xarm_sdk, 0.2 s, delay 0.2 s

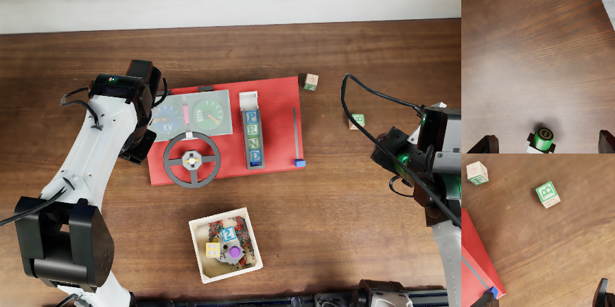R 288 -285 231, 60 -7 -80, -44 -86 -25, 50. L 332 247 139, 0 37 -93, -35 -87 -35, 53. Camera 34 36 895, 36 -2 -93, -4 -100 1
right.set_servo_cartesian([287.6, -285.2, 230.6, -162.7, -33.4, -36.5])
right.set_gripper_position(428)
left.set_servo_cartesian([332.3, 247.1, 139.4, -159.5, 7.7, -19.0])
left.set_gripper_position(452)

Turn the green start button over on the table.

right.set_servo_cartesian([287.4, -285.1, 230.3, -162.9, -33.3, -36.4])
right.set_gripper_position(426)
left.set_servo_cartesian([294.4, 287.7, 123.0, -166.4, 19.8, -23.8])
left.set_gripper_position(482)
